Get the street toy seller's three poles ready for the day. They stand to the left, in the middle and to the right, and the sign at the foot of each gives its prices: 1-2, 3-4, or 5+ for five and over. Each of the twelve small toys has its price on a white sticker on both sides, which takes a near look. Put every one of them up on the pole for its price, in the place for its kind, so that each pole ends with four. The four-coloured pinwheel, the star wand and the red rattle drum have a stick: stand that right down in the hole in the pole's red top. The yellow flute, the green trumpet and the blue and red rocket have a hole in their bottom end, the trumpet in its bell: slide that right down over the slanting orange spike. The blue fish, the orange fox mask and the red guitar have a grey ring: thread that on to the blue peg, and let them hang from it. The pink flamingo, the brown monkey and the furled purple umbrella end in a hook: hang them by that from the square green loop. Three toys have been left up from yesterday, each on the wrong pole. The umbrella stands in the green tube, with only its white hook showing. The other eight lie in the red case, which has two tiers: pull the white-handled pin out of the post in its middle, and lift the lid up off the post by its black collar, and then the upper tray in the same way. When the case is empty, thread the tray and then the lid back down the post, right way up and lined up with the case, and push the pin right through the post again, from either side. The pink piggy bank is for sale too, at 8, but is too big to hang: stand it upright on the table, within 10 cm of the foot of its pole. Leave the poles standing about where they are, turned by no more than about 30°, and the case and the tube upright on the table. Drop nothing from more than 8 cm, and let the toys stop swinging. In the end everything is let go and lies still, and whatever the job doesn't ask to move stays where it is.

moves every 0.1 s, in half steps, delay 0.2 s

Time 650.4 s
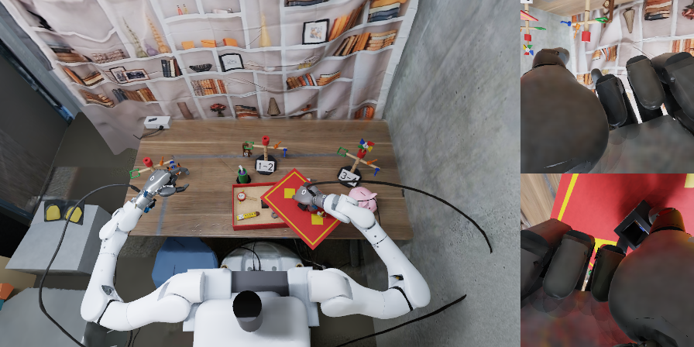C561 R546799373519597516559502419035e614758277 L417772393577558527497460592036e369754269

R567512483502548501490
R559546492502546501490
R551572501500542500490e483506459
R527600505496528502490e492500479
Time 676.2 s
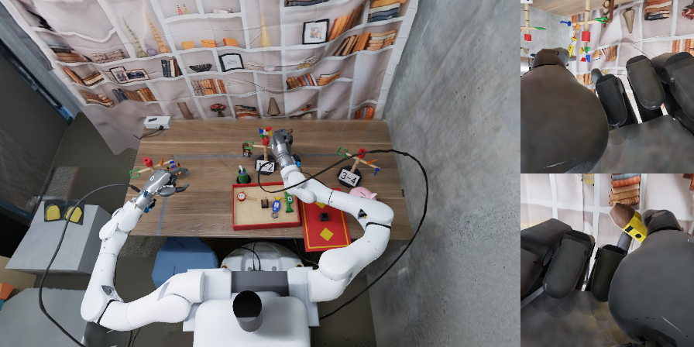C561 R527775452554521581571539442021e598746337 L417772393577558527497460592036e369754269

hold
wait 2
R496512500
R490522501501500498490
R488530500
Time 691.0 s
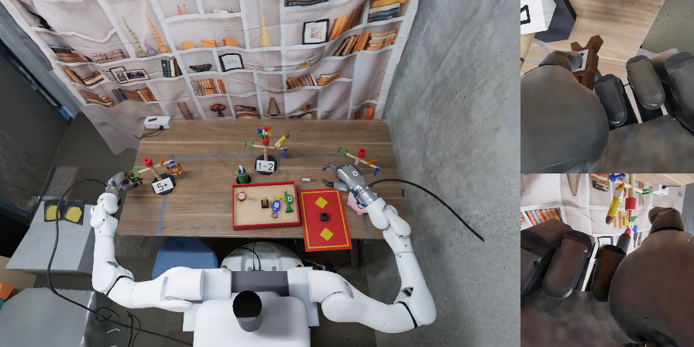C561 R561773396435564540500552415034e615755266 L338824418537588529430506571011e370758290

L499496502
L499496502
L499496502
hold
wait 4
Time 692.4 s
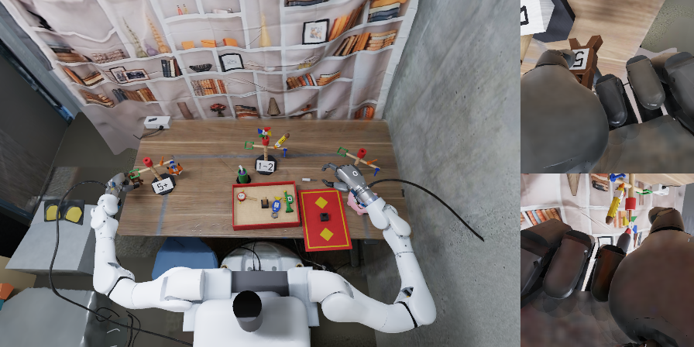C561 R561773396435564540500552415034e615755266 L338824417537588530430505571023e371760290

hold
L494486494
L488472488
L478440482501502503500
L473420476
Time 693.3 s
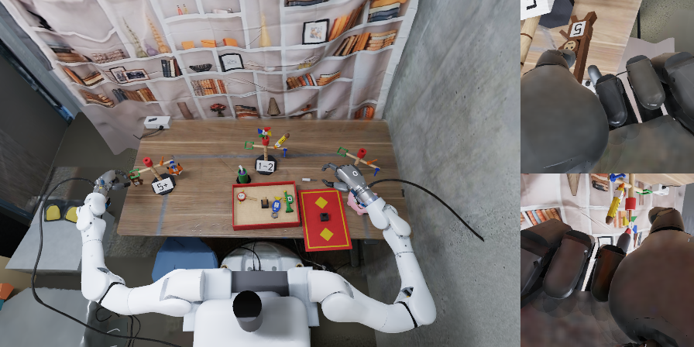C561 R561773396435564540500552415034e615755266 L335806412535589529434501575023e367751283

L538376488517542537519
L546398493515544540514
L552432499513544541515
L553446505514544542510
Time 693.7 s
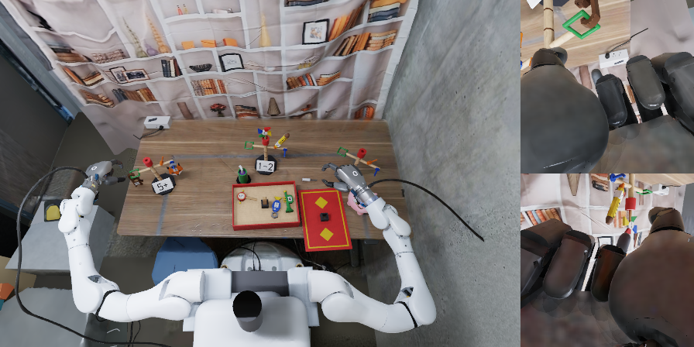C561 R561773396435564540500552415034e615755266 L342781408521593530460480589043e366747277

L558472510512544542516e500494523
L557486514512544542512e499496528
L563500520513544541512
L563512520512544542508
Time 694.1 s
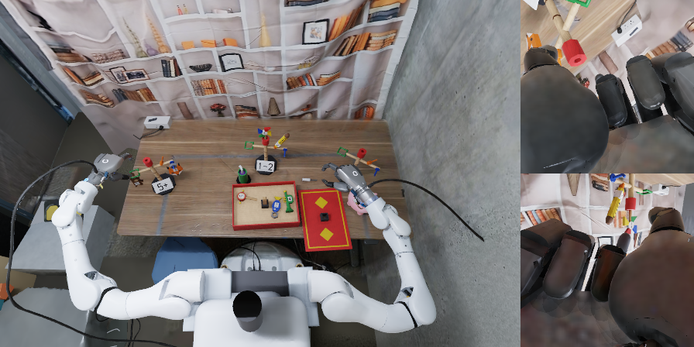C561 R561773396435564540500552415034e615755266 L353772409503594535498466594062e366743280

L566530519510546541510
L572538521510546541507e502500534
L571552522507546542500e504512535
L576556526508546540500
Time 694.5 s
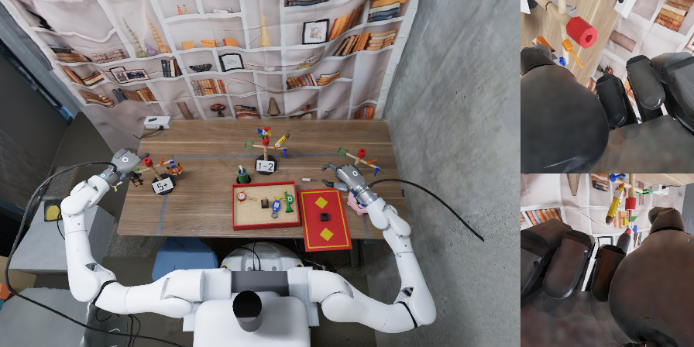C561 R561773396435564540500552415034e615755266 L364776413487589544538463585075e365740285

L575564527510546541500
L576574526510548541500
L568578519504542535500e506516536
L556576516502534532500e510540537
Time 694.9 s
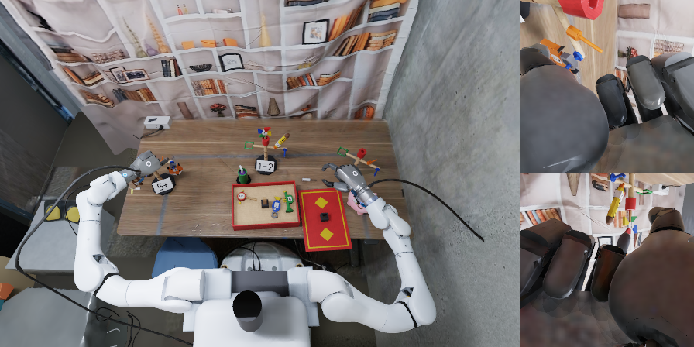C561 R561773396435564540500552415034e615755266 L378787419477579557571474565076e366741291

L546548517505524519500
L535526512504518512500
L513514506501508506500
L507508500e506518506
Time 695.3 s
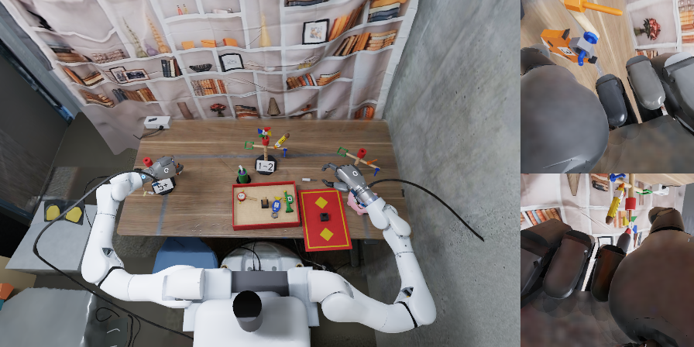C561 R561773396435564540500552415034e615755266 L387799422475572564587488547076e367744297

Le503516502
hold
hold
hold
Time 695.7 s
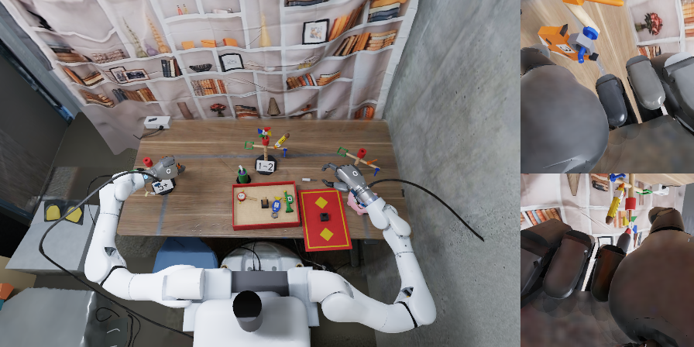C561 R561773396435564540500552415034e615755266 L388800422475572565588489545076e368747298

hold
L494518513
L491530523502502501500
L494528522
L493520519e513530517
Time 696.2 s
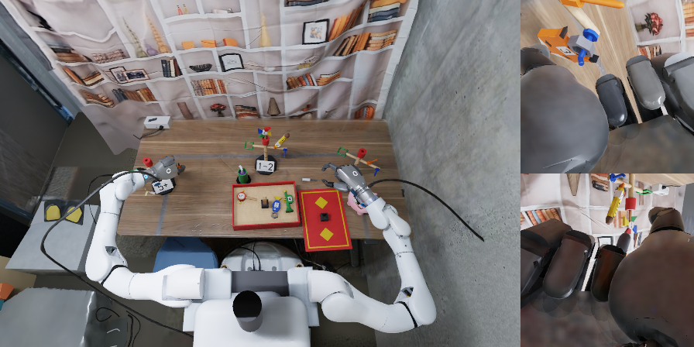C561 R561773396435564540500552415034e615755266 L388802424475572565589490545076e368748299

L492516521e515530518
L495514520
L494508517
L496508510
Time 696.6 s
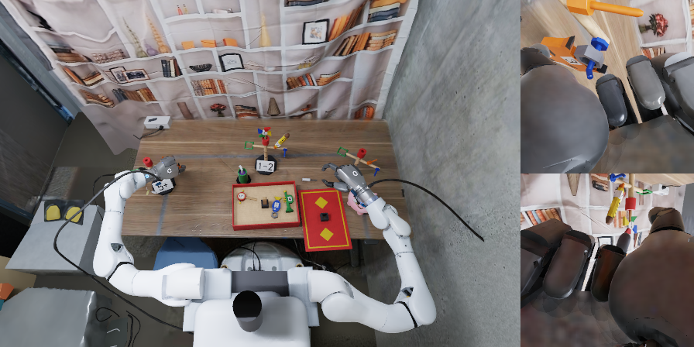C561 R561773396435564540500552415034e615755266 L386807427476571566589490544076e371753303

L496506510
L494508510
L494510513
L498506508
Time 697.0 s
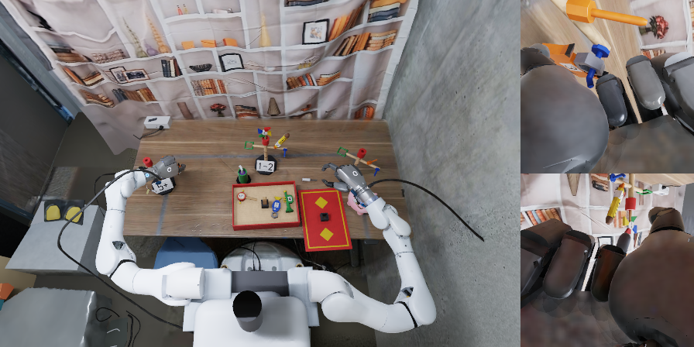C561 R561773396435564540500552415034e615755266 L386808429476571566589490544076e371754305

L502502504502500501485
L503502502502500501485
L503502502500498500460
L501500503500498500460
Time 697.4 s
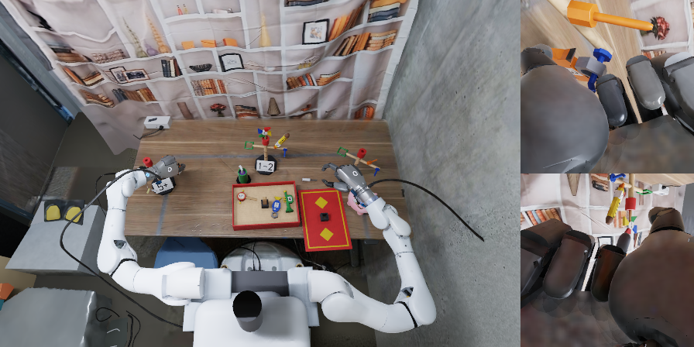C561 R561773396435564540500552415034e615755266 L386810430476571566589490544067e372754306

L502498501501500498460
L500498500501500498460
L499498502500500500460
hold
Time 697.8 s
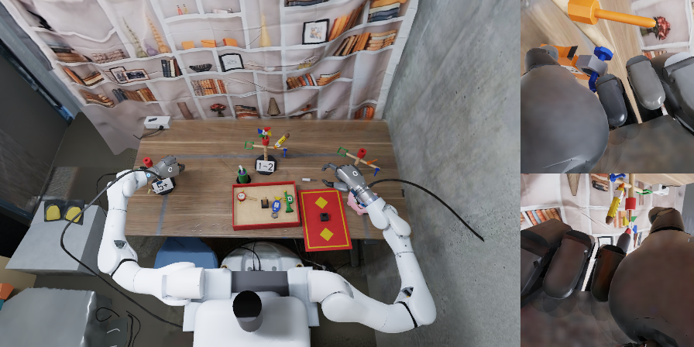C561 R561773396435564540500552415034e615755266 L386810430475571566589490544059e372755306

hold
hold
hold
L502492492
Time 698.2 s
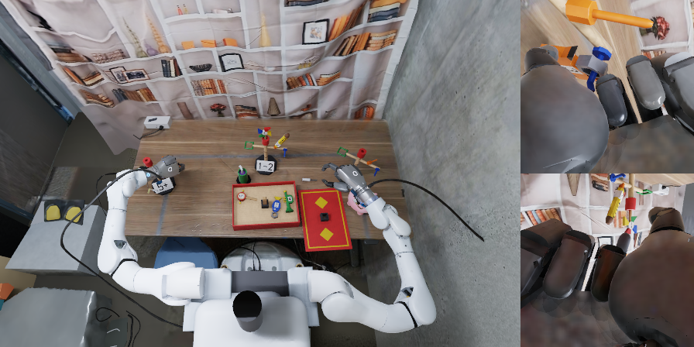C561 R561773396435564540500552415034e615755266 L386810430475571566589490544059e372754306

L506484487
L513482468
L517486454
L519494450
L516496456
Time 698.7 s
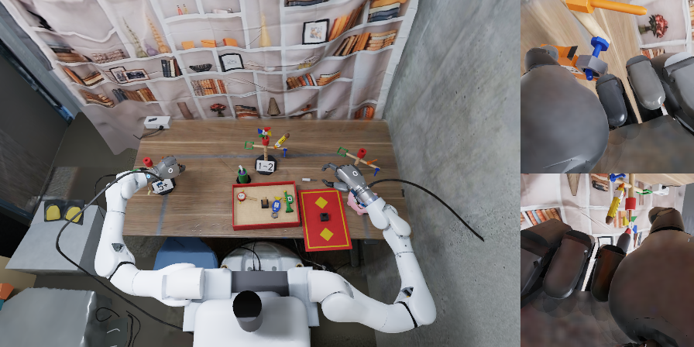C561 R561773396435564540500552415034e615755266 L388808426476571566589489545059e371753302

L509496470e499514467
L505496480e504520479
L507494493
L503494499
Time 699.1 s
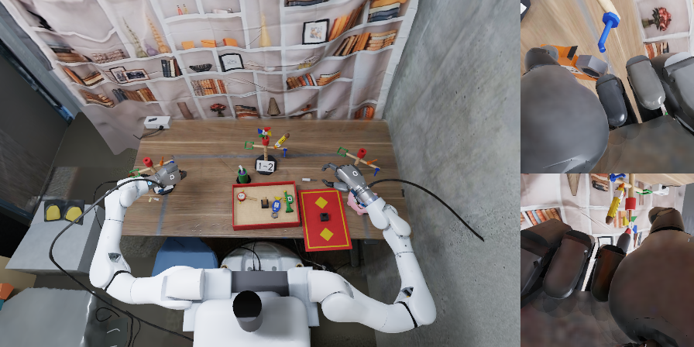C561 R561773396435564540500552415034e615755266 L390808419475571565589490545059e369753294

hold
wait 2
R478522505498506508500 L529488495504504498490
R453542511493510515500 L558478489507510497490
R406562503489512521500 L599466481509518494490
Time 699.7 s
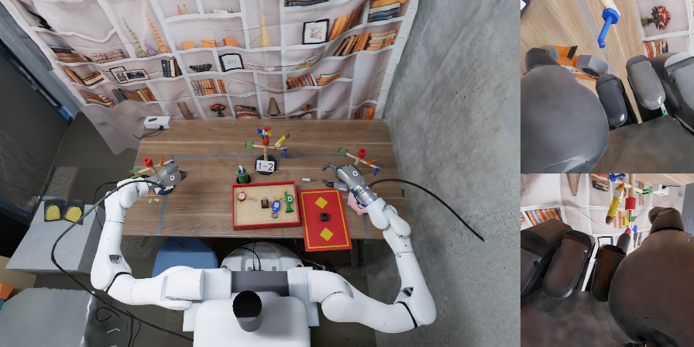C561 R561773396434564541498553415034e615756266 L391807418475571566589490544059e370755293

R377564502489514526500 L618458476512522491490
R352550489489512526500 L631452475514524490490
R345532484491508525500 L629454474512524491490
R342498478497506524500 L631452475514524490490
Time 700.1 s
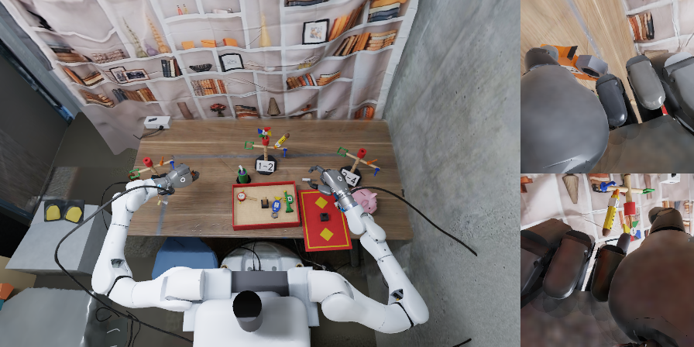C561 R544783399431557545482546413034e611762265 L410800415487567573593483532059e370757291

R346480476497508524500e447580514 L632454473514524490490
R366458474499506521500e446574511 L632456473514524490490
R388446476500502519500 L633454474514524490490
R430452485502502513500 L633454474513524487490e507508523
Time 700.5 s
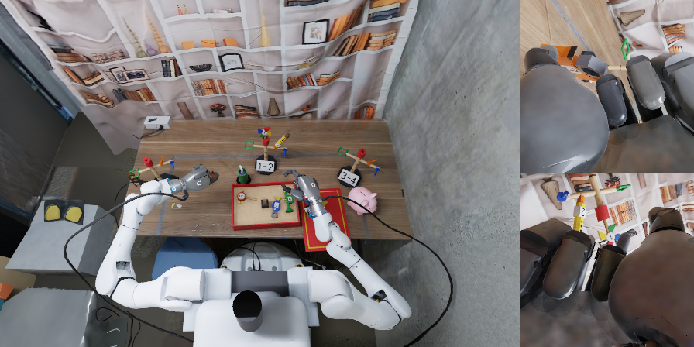C561 R517783396427548548469540414034e604775267 L436791410504561579595474515059e371761291

R455464489501502510500 L634452472513524487490e508508529
R480482495 L631456470514526490490
R490492496 L634456470513526487490
L619460475513522487490
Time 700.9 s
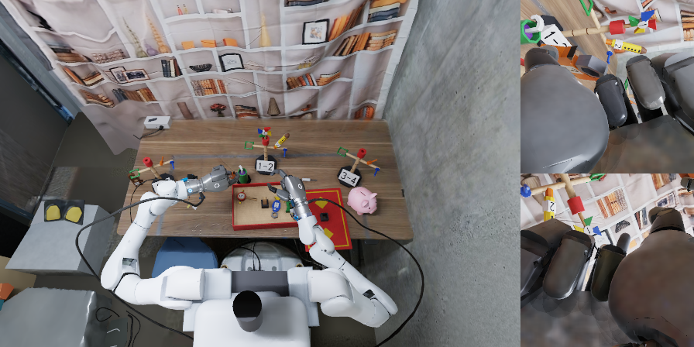C561 R504776393424542550464537414034e597782269 L461782405521552583594466497059e374764295

L605464478512520488490
L573474484507514493490
L550482488503510495490
L522492495
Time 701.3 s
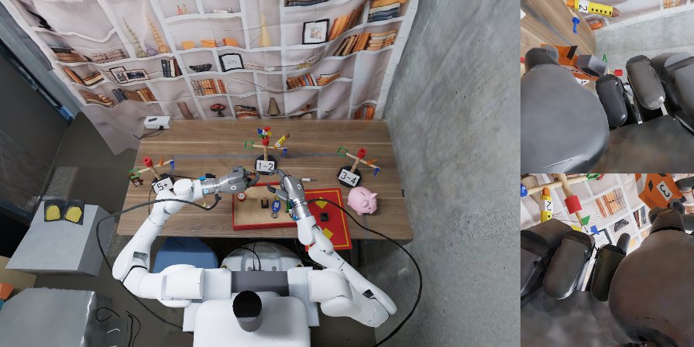C561 R503775393424541550464537415034e597783269 L482775401537543582590460482059e379769302

L508498498
hold
hold
hold
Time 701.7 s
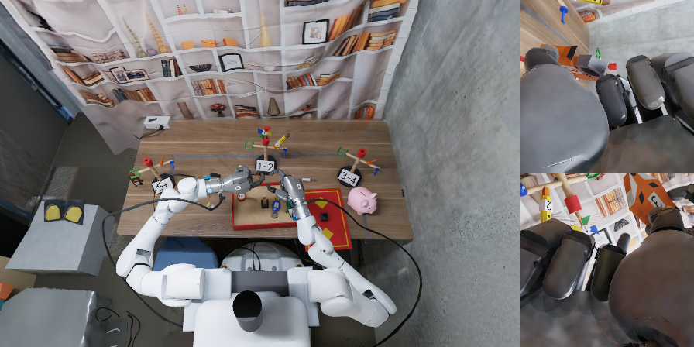C561 R503775393424541550464537415034e597783270 L487773400540542582588458478059e380770305

hold
R484506514501498498500
R471512524
R475516522
R476516516
R478516512
R479514511
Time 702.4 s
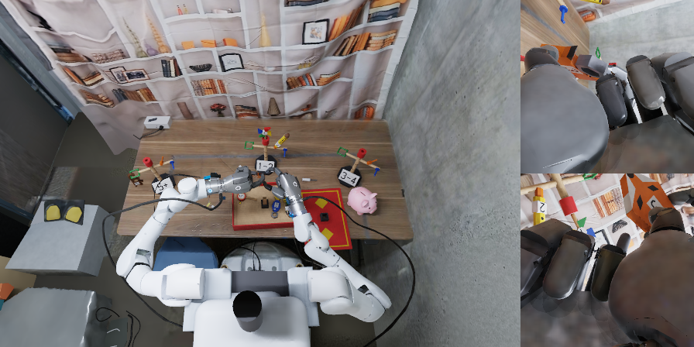C561 R499776397424541550465538415034e594786274 L487773400540542582588458478059e380770305

R485514509
R491508506
R492508505
R490508505
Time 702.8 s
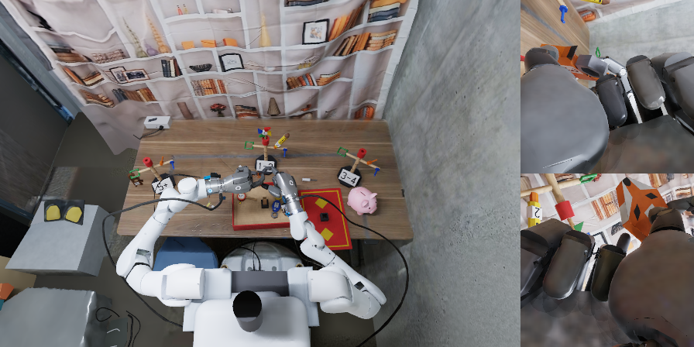C561 R496778399424541550465538415034e591788277 L487773400540542582588458478059e380770305

R488512509
R491510506
R496504502498500499481
R499498502498500499481
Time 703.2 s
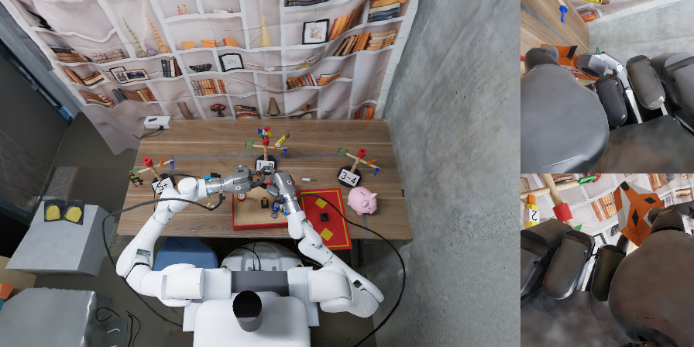C561 R494779400424541550465538415034e590789279 L487773400540542582588458478059e380770305

R497496501500498500477
R497498501500498500486
R500500500500500500491
R500500500500500500491
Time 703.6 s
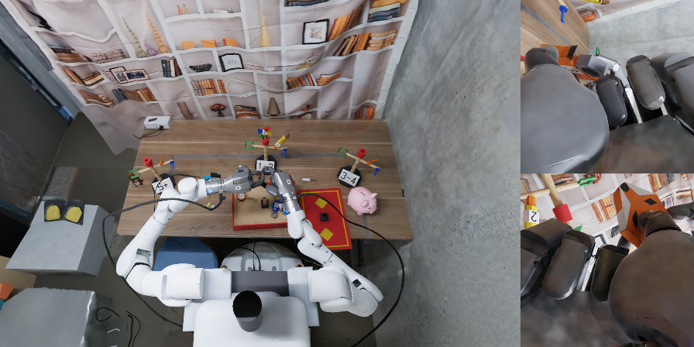C561 R494779400424542550465538414012e590790279 L487773400540542582588458478059e380770305

R500500500500500500491
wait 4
L498500499500500500516
L497500501500500500516
L488490485500500500515
L479482469
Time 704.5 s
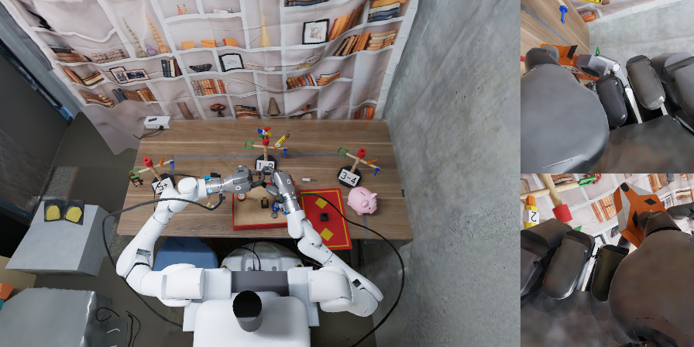C561 R494779400424542549465538414012e590790279 L487773400540542582588458478062e380770304

L476476455
L474474451
L478480463
L484488476
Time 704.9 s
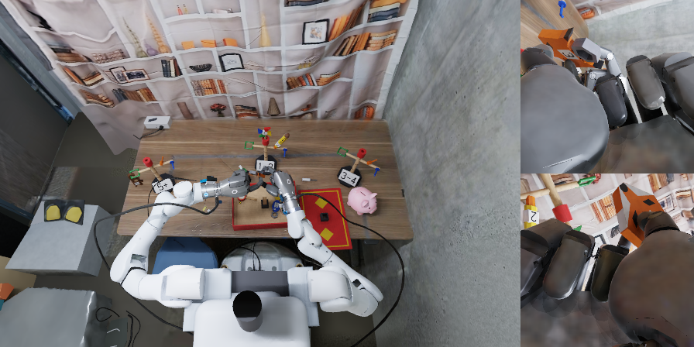C561 R494779400424542549465538414012e590790279 L484770393540542581588458478069e377768300

L491494488
L496496495
hold
hold
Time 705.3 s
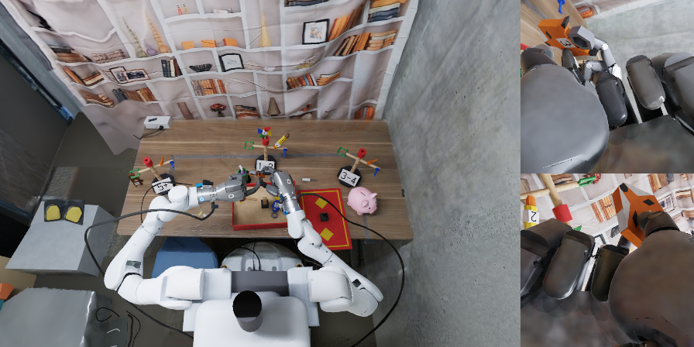C561 R494779400424542549465538414012e590790279 L481767389540542582588458478069e375766294

hold
R522482499499502502492 L483502501491496492500
R544466501497504501492 L466504502480492483500
R591474505496510502492 L441506508466486475500
R626492505496514502492 L426506509457482467500
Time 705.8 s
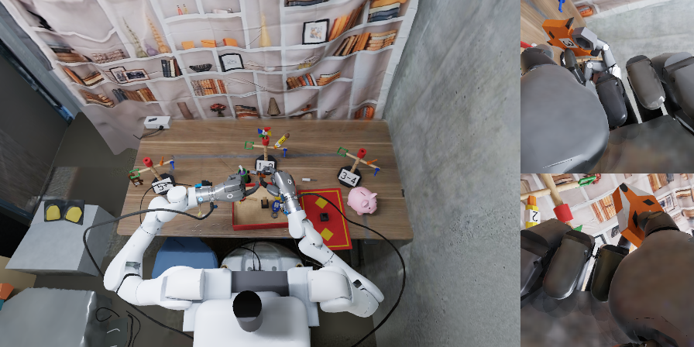C561 R496778400424542549465537414012e591788278 L480767388541544580587454481069e374766293

R644516507494516501492 L416508514455480466494
R646522508496518502492 L414512513455480466494
R647532509494518501492 L416510514454480464489
R646538508492516502492 L417512512454480464492
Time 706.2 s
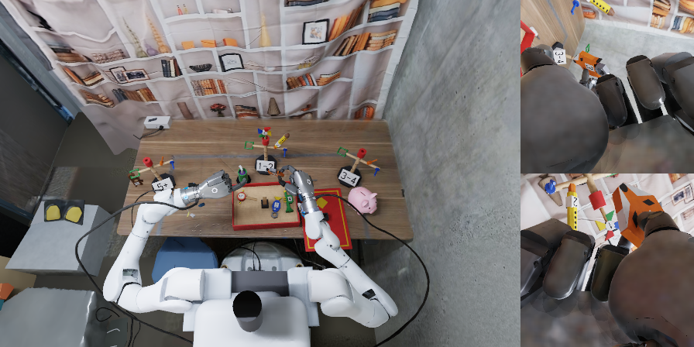C561 R518777400426541554457532416012e598781268 L467768389545556570574433506067e375768285

R644538507494516501492 L415512511455480466491
R644540507494516501492 L417514510454480464495
R642544505493516503492 L417514510453480466491
R642544505493516503492 L418516508453482466493
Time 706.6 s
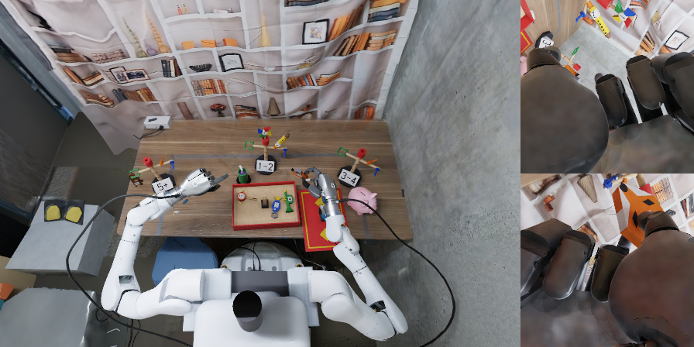C561 R544784402431542559448528419012e601776257 L452768390553564556552423538052e374768279

R641546504493516503492 L419516506454482467490
R641546504492516502492 L419518506454482467494
R641548504492516502492 L420518507453482466500
R641546504493516503492 L419518509453480466500
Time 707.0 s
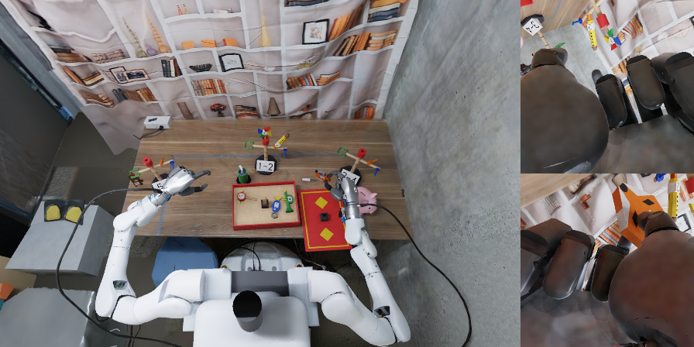C561 R571793402436543564440522424012e601773253 L436769391564564541526431567038e373764273

R641548504493516503492 L429518505458482472500
R639546503493516503492 L438516502465486476500
R638546505495516504492 L457512502476492485500
R638546505495516504492 L470510503484494492500
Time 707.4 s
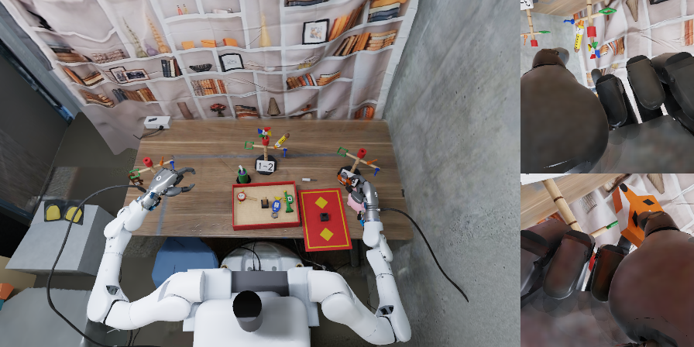C561 R597802403441544567432517429012e601773255 L422770392575559531503451587037e371759269

R622542505493514503492 L487504502491496495500
R604540503494512501492 L494504501
R571526504497508501492
R547518503
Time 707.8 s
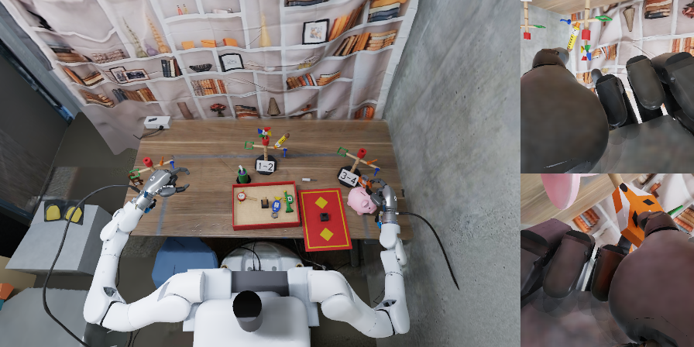C561 R622811404447546571425513435012e602775261 L417772393577557528497460592037e370756268

R520506503
R508502502
hold
hold
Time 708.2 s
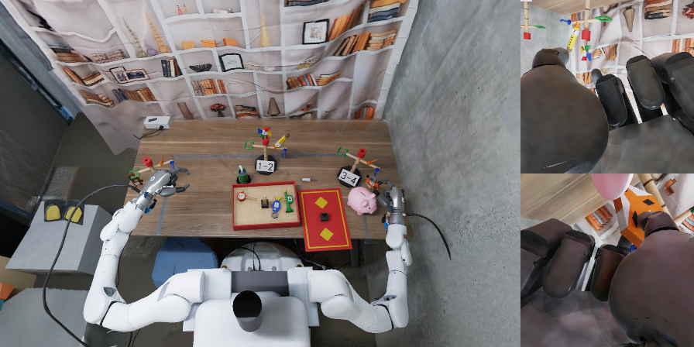C561 R630814404448546572423512437012e603776265 L417772393577557528497460592037e370756268

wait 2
R505498510
R510500518
R514500523
R514502523
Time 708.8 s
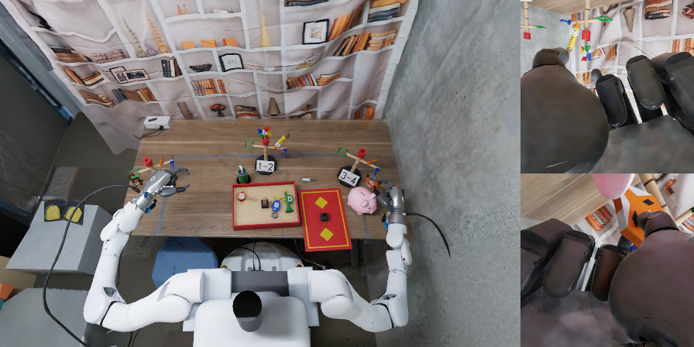C561 R630814405448546572423512437012e603776266 L418772393578557528496460592037e370756268

R514504523
R512504519
R511506516
R505504510
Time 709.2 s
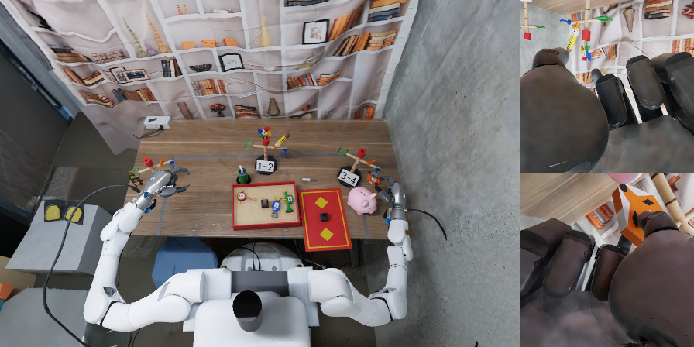C561 R633814409448546572423512437012e603777272 L417772393578557528496460592037e370756267

R505506508
R505508510
R507508511
R507508511
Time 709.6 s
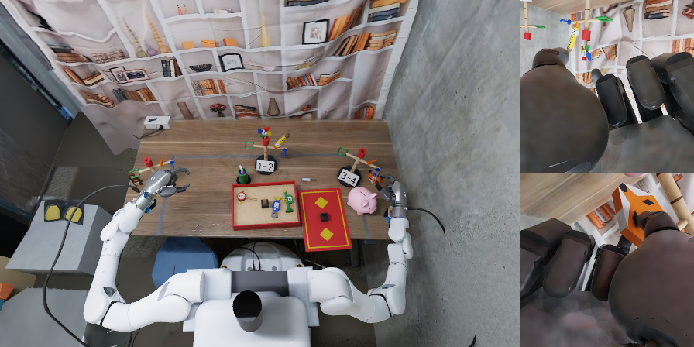C561 R634815412448546572423512437012e603778275 L417772393578557528496460592037e370757268

R505506508
R502504504
hold
hold
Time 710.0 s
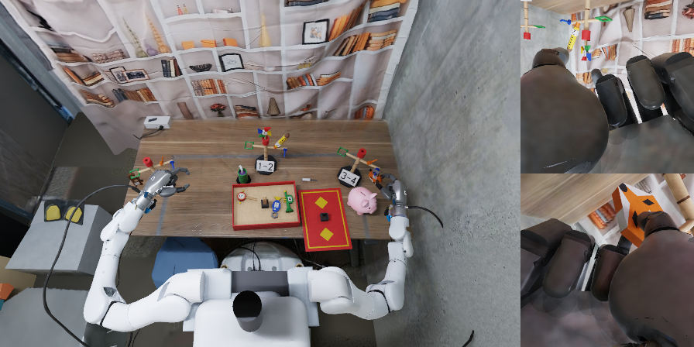C561 R635816413448546572423512437012e602778278 L417772393578557528496460592037e370757268

hold
R498504499500500500517
R499504497500500500517
R499504497500500500511
R499504497
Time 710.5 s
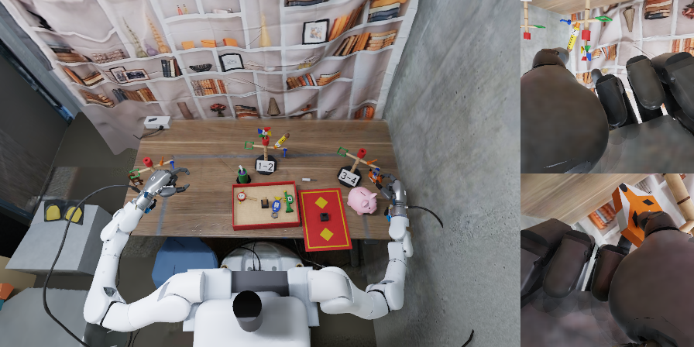C561 R635817413448546572423512437017e602778278 L417772393578557528496460592037e370757268

hold
hold
hold
hold
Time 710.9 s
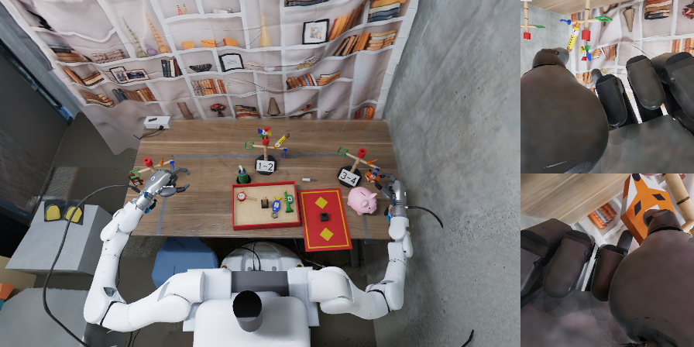C561 R635817413448546572423512437023e602778278 L417772393578557528496460592037e370757268

hold
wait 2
R510492487 L510522518499500509500
R517484476 L520544536497500517500
R529454461 L542574550494502529500
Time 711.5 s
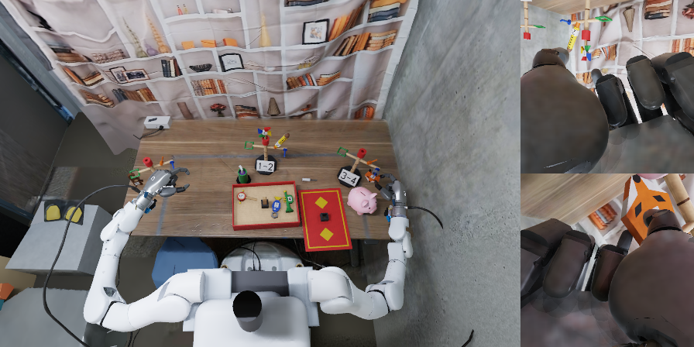C561 R635817413448546572423512437023e603778277 L418773393577557528496460592037e370756269

R530430455503498499500 L555596555491500537500
R479408466506486490505 L571606541489500538500
R423398481509476482505 L578608529488500535500e506518539
R381402488512468477505 L589608512485500533500e512534533
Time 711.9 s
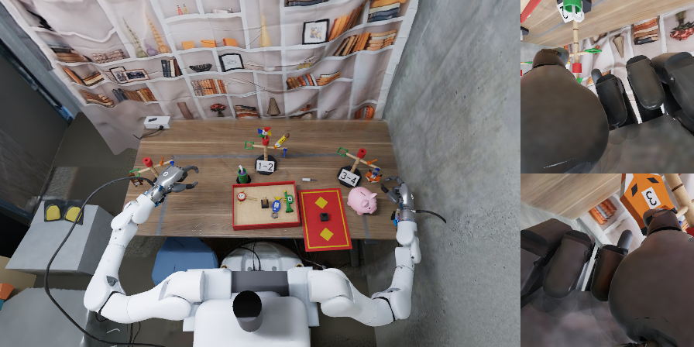C561 R638809405447546571424513436024e605774270 L424789404562574526502465594037e369755276

R372414487512466477500 L596604505483498532500
R366428485512466477505 L608592492482498529495
R365432487513464475500 L617588485482498526495
R361438485513462475500 L631574478477498521500
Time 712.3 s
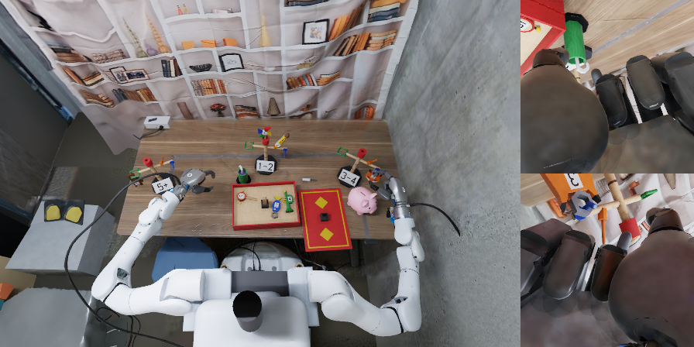C561 R616792402440550563442528423030e608767262 L438811408540590519506477597036e371760284

R361440485513464475500 L640560476476496516500
R359446486513464475500 L632530476477496507500
R357446485513462475500 L621516476478496501500
R374452488512466477500 L582502485487498499500
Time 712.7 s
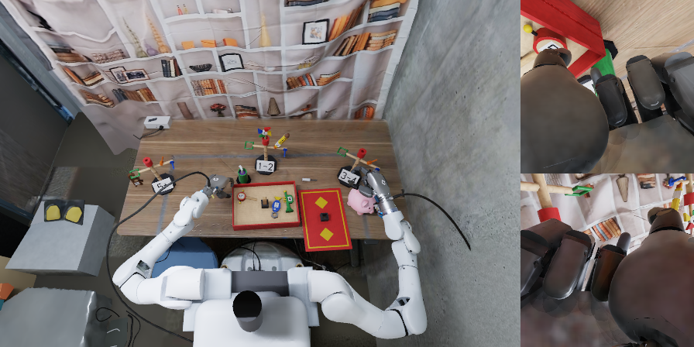C561 R589782399435557551469542415032e610763260 L460827404525597505503494600032e380773295

R390460488510470480500 L558498486489500498500
R424470493508480486500 L522498495
R449480495505486491500 L510498499
R478492498502494497500
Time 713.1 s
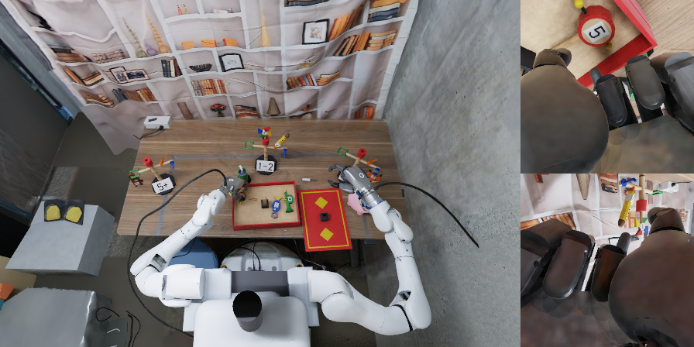C561 R566774396434563541495551414032e613759264 L475828401525597496501504600032e389781303

R491496499
hold
hold
hold
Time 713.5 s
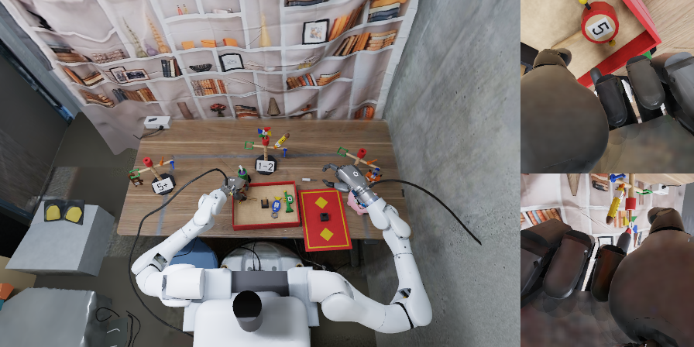C561 R561773395434564540500552415032e613758265 L475828401525597496501504600032e390781303

L504522498
L507540497
L507538493
L506534494
L506528499
L505530496
